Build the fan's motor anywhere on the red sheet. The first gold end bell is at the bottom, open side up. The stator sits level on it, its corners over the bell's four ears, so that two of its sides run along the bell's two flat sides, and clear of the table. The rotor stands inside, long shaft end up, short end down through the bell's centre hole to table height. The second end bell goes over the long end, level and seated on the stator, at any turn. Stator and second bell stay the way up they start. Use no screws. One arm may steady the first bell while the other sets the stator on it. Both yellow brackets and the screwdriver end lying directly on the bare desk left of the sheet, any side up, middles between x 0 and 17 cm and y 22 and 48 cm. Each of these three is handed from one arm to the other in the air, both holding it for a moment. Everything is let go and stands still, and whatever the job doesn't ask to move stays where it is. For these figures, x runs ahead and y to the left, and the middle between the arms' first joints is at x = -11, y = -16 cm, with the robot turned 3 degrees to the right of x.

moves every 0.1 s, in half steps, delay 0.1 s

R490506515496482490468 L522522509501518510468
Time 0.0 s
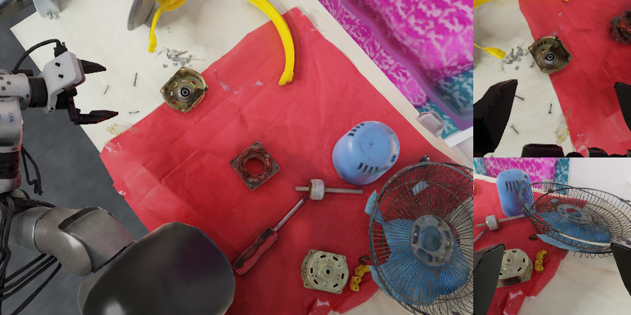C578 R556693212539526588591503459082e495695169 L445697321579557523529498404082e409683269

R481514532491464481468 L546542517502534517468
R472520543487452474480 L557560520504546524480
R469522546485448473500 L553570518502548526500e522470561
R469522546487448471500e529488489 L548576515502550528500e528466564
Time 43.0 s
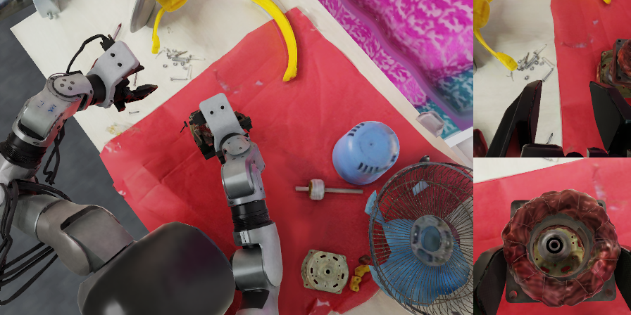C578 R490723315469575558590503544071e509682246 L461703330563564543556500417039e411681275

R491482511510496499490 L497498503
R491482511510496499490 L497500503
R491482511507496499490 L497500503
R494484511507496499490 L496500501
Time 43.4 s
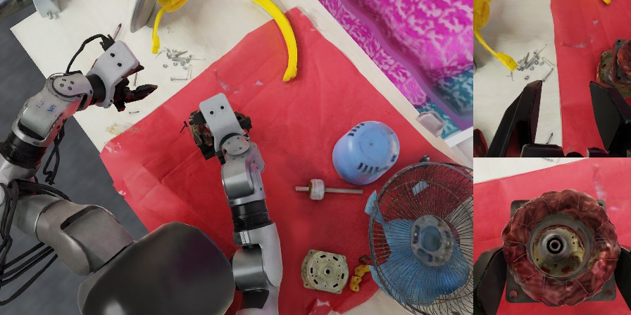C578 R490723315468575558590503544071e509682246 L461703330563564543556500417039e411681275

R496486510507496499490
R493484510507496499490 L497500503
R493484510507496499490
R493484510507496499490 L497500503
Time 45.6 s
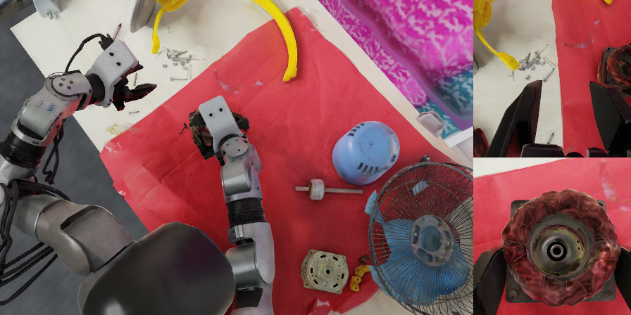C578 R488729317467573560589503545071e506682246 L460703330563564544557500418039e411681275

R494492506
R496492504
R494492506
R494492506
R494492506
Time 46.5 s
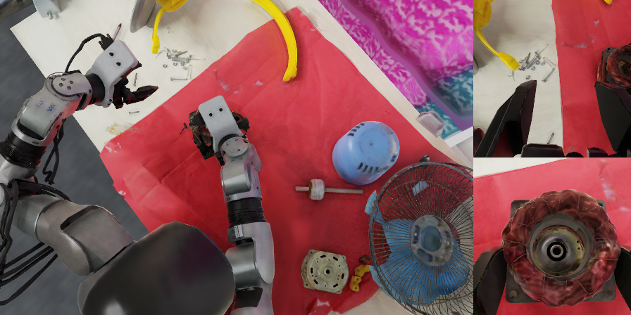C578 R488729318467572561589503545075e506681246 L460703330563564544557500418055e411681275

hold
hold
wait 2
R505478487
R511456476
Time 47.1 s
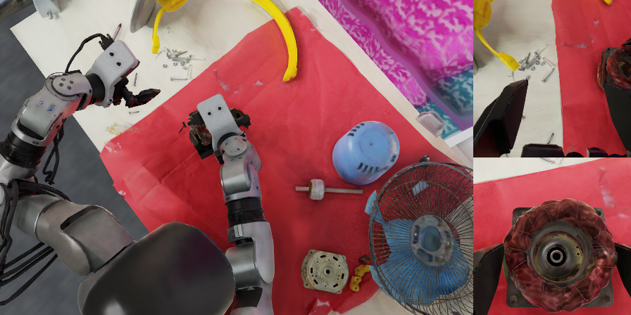C578 R488728318466572561589503546081e508682245 L460703330563564544557500418064e412681276

R525428457501498504500 L545506471500510500500
R531416446503498509500 L588512444499522501500
R547406428504496518500 L624522415497532503500
R550400416504496524500 L630532407496532507500
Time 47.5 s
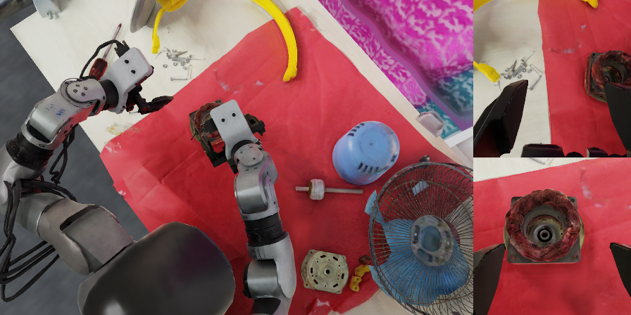C578 R495718311466571562589503545081e516686241 L469703325566563540551501414064e414683278

R565408408505496528500 L625536408494534508500
R566418404506496530500 L617542408493534510500
R578440399506496530500 L611548411494534511500
R579452395506494530500 L613550410494534508500e574512546
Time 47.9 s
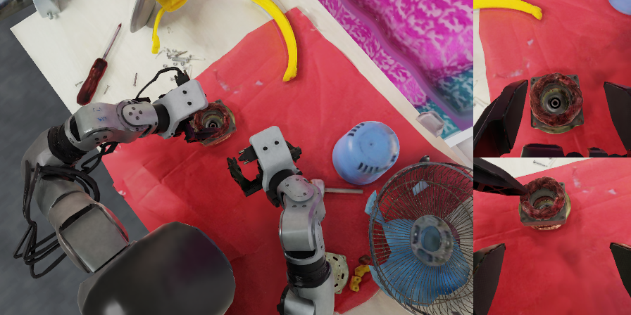C578 R508704295456564563588515546081e530687229 L492707312571565527534502406064e424688286

R585470395508496528500 L611554411494534508500e585518538
R585476397511496529500 L610556415494532508500
R590480395513496529500 L613558415496532510500
R599478392513496529500 L614562419500532511500
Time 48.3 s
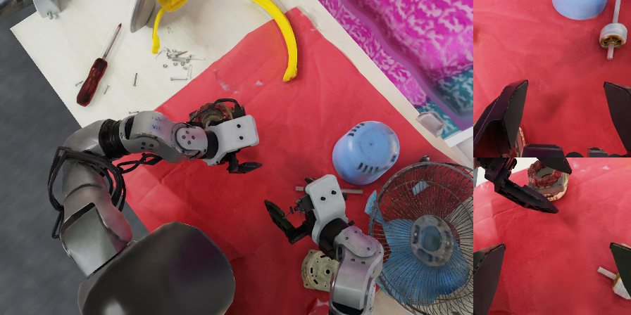C578 R524701276445555563583528547081e539687210 L513714297574566510515498401064e440692292

R593480403512498524500 L601562429501528510500
R584480414512500522500 L588556439503526509500
R567484434511500517500e507468455 L569538456504520504500
R558488445507502513500e509466466 L556526466504516502500
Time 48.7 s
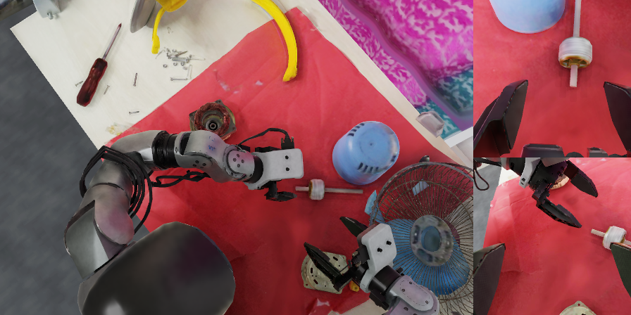C578 R538700260437544564578538550081e540684196 L530724285572570497499497400064e456696292

R533490468505500509500 L533512482506510500500
R513494488504500507500 L519500491504506499500
R506492497 L511490497
R506494497 L511486495
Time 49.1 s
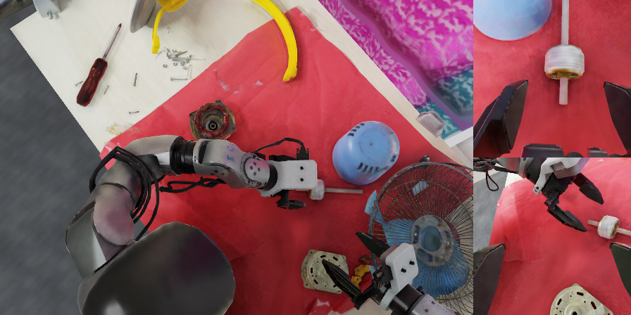C578 R543700255435540565576540552081e541681192 L534728283570571495495498400064e462696291

R506492497 L511484495502504496500
R506494497 L511484495502504496500
R506494497 L510484496503504494500
R506494497 L510486496503504494500
R506494497 L510484496503504494500
R506492497 L509486497
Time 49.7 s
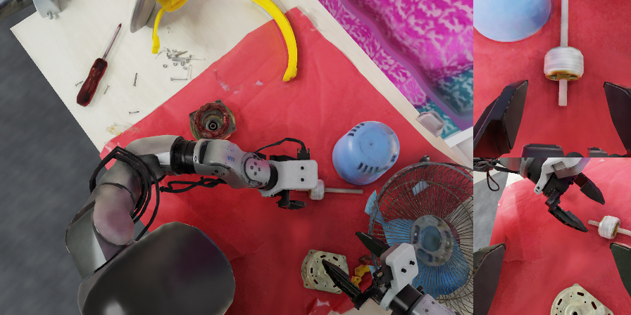C578 R543699255435540564575540552081e541681192 L534728283570571495495498400064e462696291

R506494497 L507486496
R506494497 L507486496
R506494497 L507486496
R506494497 L507488496
R506494497 L509488497
R506494497 L507490499
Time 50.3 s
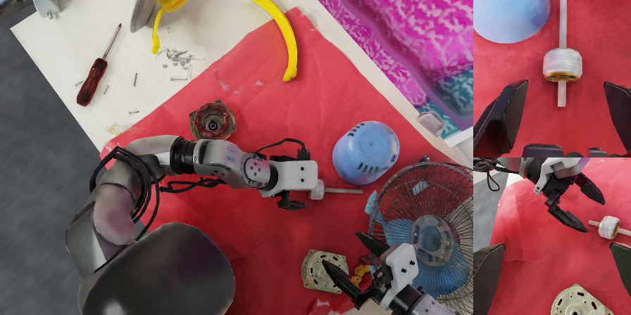C578 R543699254435539565575540552081e541681192 L534727282571571494494498400064e462696291

R504494499 L507490499
L507490499
L507490499
L507490499
L507490499
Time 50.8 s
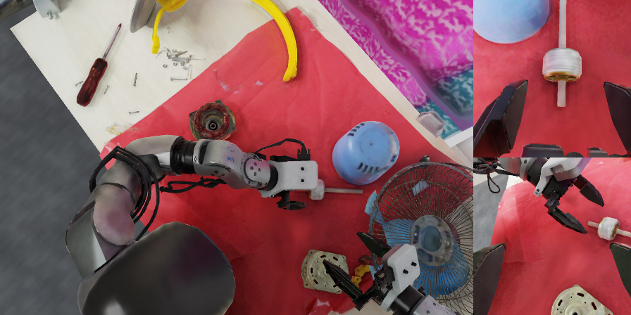C578 R544699254435539565576540551081e541681192 L534727282571571494494498400064e462696291

L507490499
L504494499
L501496499
hold
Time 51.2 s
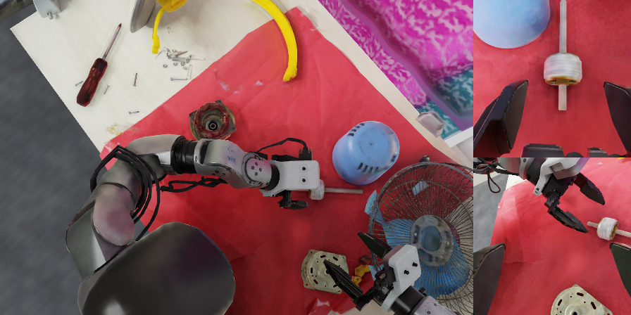C578 R544699254435539566576540551081e541681192 L535726282571570495493499400064e463696291

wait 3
L516512499500498500500
L531524501
L532534505
L525536506
L517532503
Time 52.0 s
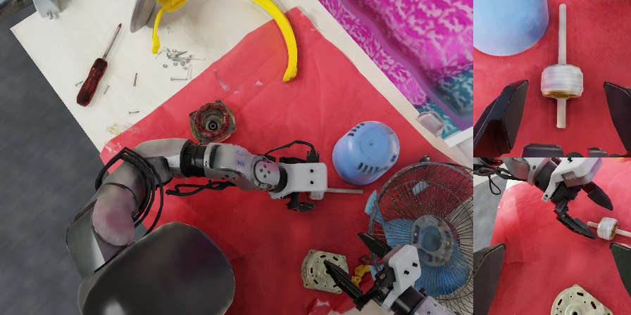C578 R544699254435539566576540551081e541681192 L539731282571570495494499400064e465696289

L516526502
L510520502
L508516500
L506508500
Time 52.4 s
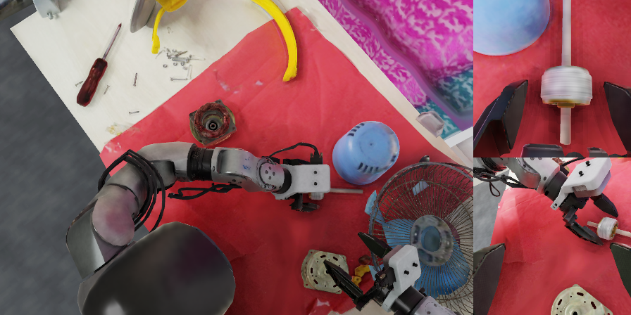C578 R544699254435539566576540551081e541681192 L541734282571570495494499400064e467697288

L504504499
hold
hold
hold
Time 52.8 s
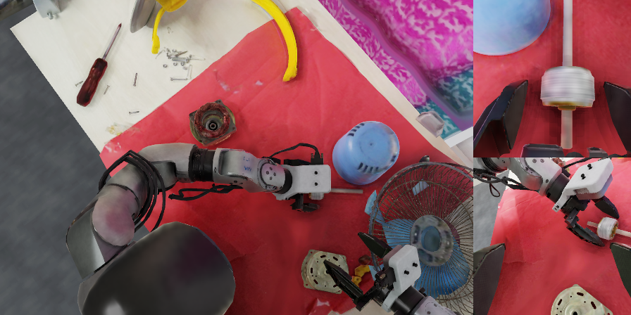C578 R544699254435539566576540551081e541681192 L542735282571570495494499400064e467697288

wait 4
R500500500500500500473 L500500500500500500460
R500502500500500500473 L500500500500500500460
R500500500500502500483 L500500500500500500460
L500500500500500500460
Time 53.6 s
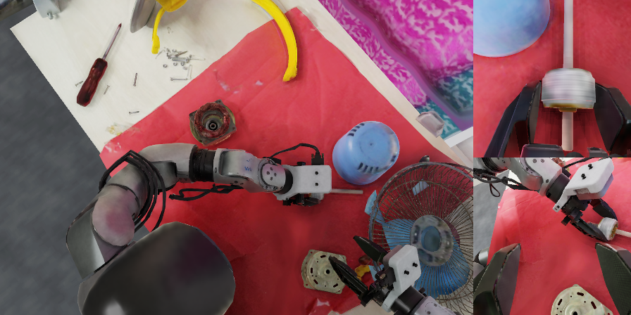C578 R544699254435539566576541551055e541681192 L542735282571570496494500400041e467697288

L500500500500500500460
L500500500499500501460
hold
L486486500
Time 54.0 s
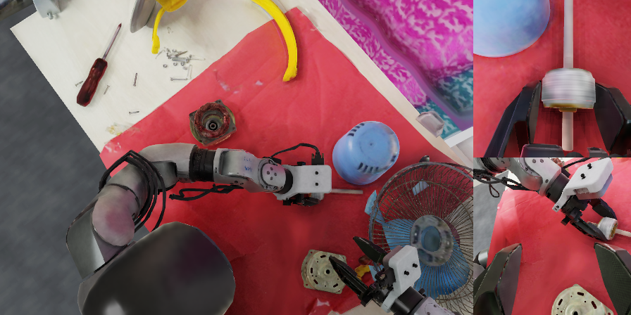C578 R544699254436539566576541550055e541681192 L542735282571570495494499400041e466697288

L470472501
L462454492497500489490
L465444478496500476490
Re506478492 L468434461494500459490
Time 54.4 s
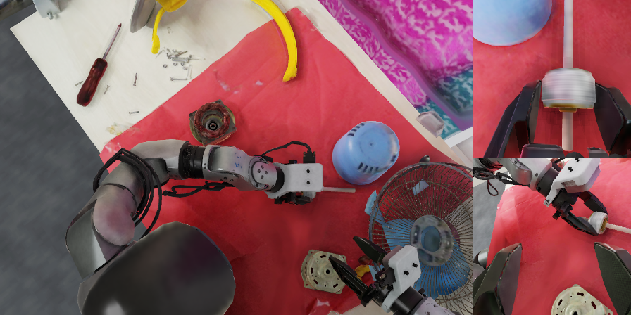C578 R544699254436539566576541550055e541680192 L536732282572570496494500400041e462697289

Re507476490 L473424451493502446490
L470414460493502438490
R496504504 L467406474496500435490
R476494542497500514500 L463408496496500435490
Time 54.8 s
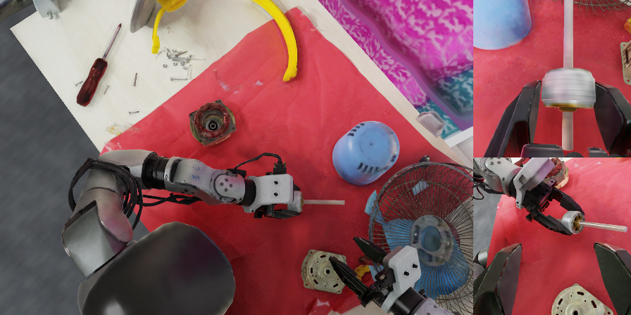C578 R544698254436539566576540550055e542678192 L528722275589546492494496400041e444701285

R455486581495502527500 L460408510496502432490
R438490609491502539500 L464422532497500439490
R435502609488504542500 L468434542499500443490
R442512593488504534500e495516576 L475454543500500456490e472504471
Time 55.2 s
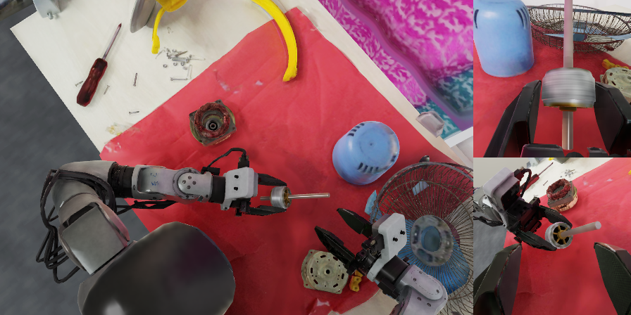C578 R536696268431529566569552550055e543680200 L522712277598517491492494401041e432700281

R446518576491504522500 L478466538499500465490
R455518557494502511500 L487478521501500480490
R456516547 L491488511502498490490
R469512535 L494494503
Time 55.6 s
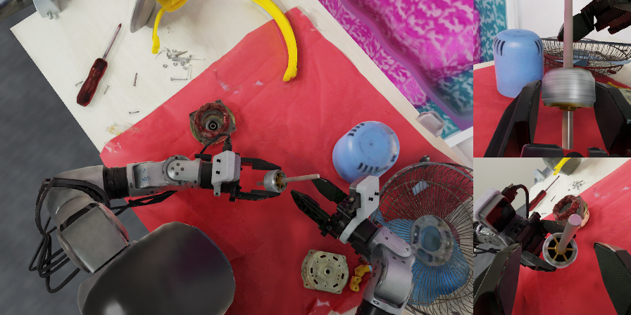C578 R527698281429523566563563546055e541683211 L520708282600500491491495401041e429701277

R474510528 L496496501
R485506517 L494498500
R491502508 L494498500
R496500504 L496498498
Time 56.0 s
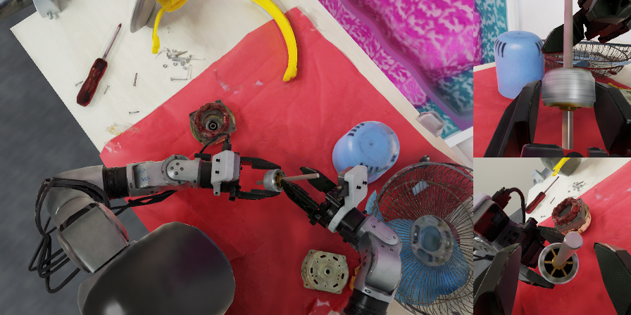C578 R524700285429523567563563545055e540685214 L520707282600500491491495401041e429701277

R494500503 L496498498
R494500503 L496498498
R494498503 L497498500
R494498503 L496498498
R494500503 L496498498
R494498503 L496496498
R494498503 L496496498
R494498503 L496498498
R494498503 L496496498
R494498503 L496498498
R494500503 L496496498
R496500501 L496496498
L496498498
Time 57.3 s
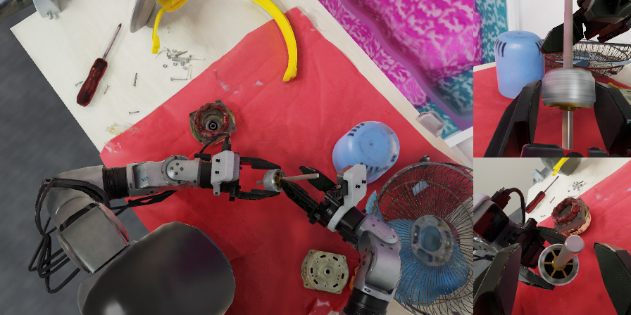C578 R523700285429523566563563545055e540685214 L520708282600500491491496400041e429701277

L496498498
L496498498
R499500501501500499460 L496498498
R499500501501500499460 L496496498
R499500501500500500460 L497498500
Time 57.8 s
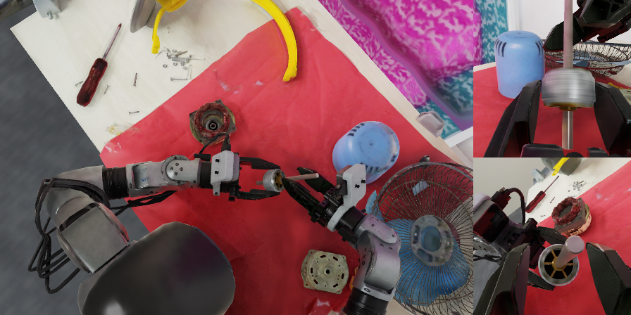C578 R523700285429523566563563546032e540685214 L520708282600499491491495400041e429701277

R500500500500500500477 L497496500
R499500499500498500493
R499500499500498500493
R499500499499498501493
hold
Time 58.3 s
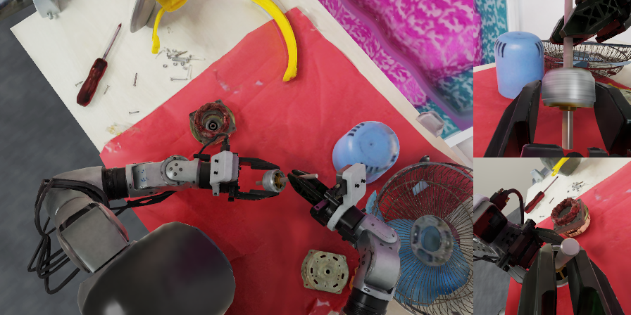C578 R523699286429524566563562546008e540685214 L519707282600499491491496400041e428700277

hold
hold
hold
L500500500500500500526
L500500500500502500526
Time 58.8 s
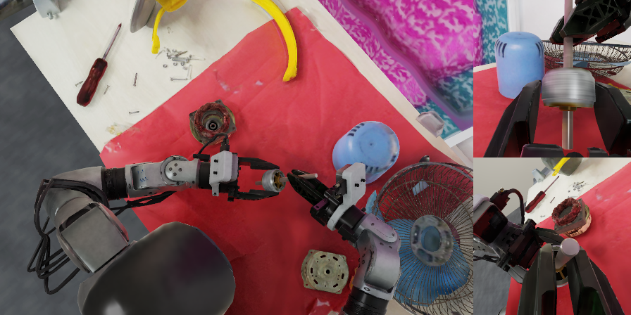C578 R523699286428524566563563546008e540684215 L519707282600499491491496400043e428700277

L500500500500500500523
R500496503 L500508500498500504505
R500496503 L501508501
R501496501 L500508500
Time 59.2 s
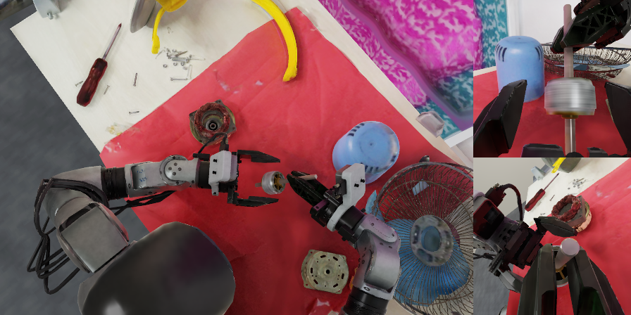C578 R523700285428524565563563545008e540684215 L519706282600497491491497400066e428700277

L500510500
R507488502 L479508501
R516480502 L456510503
R510468510503498489493 L445504506
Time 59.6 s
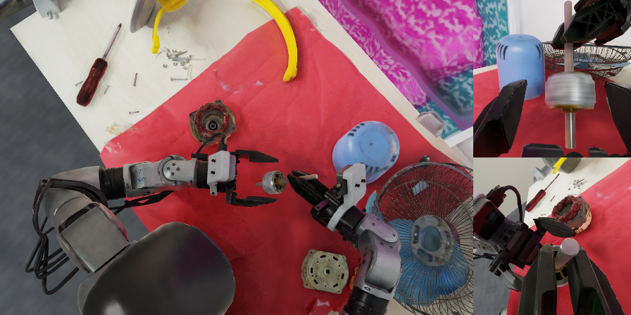C578 R524699285428524565563563545008e540684215 L517707282600499491491496400066e426699277

R498462516503496480493 L446496507
R472452532504492463493 L428484532500500508500
R452446543504490452493 L407476556501498518500
R432452556503488445493 L403476573504496524500
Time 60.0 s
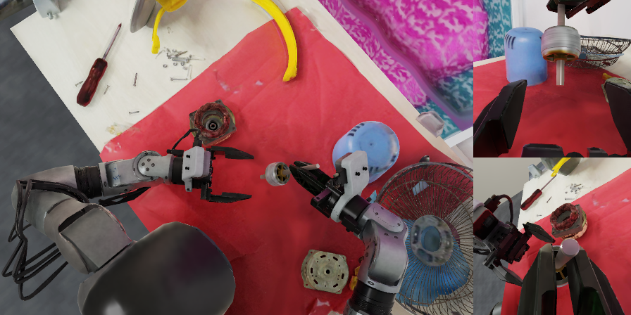C578 R522692289430533564569553549008e541678219 L505706285600503491491496400066e418691275

R423462562503488445493 L410478577504492521500
R418478573501492452493 L412484581505492523500e472432488
R417488579501494458493 L407492585506492524500e478446482
R417502584501498460493 L400498592506492527500
